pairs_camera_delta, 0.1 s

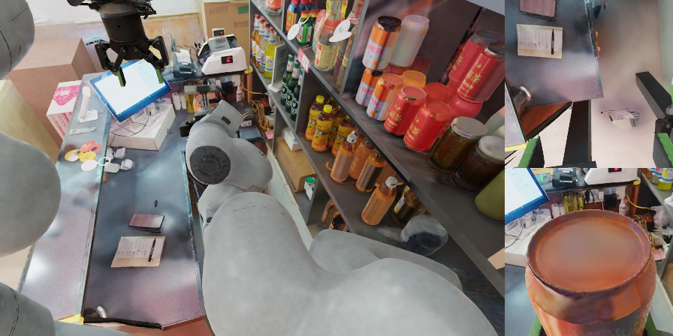R -126 -135 772, -16 -39 91, 98 -14 12, 64. L -270 -211 674, 0 66 75, 99 -10 9, 84. Camera 1144, 0 -67 -74

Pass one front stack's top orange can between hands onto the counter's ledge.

R: position x=+4 y=-14 z=-9 rotation rx=+1.6 ry=-0.3 rz=+0.9 grip=-19 | L: position x=+61 y=-25 z=-6 rotation rx=-1.1 ry=-1.4 rz=-1.3 grip=+3
